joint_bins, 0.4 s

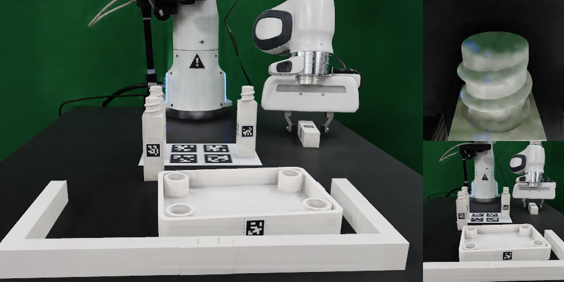R joints 69 28 -7 -168 24 200 97, 198 224 20, 19 -4 -98, 21 98 0, 51. Camera 1004 -89 232, -95 13 -28, 13 99 1

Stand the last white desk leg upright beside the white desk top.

128 128 128 128 128 128 128 165
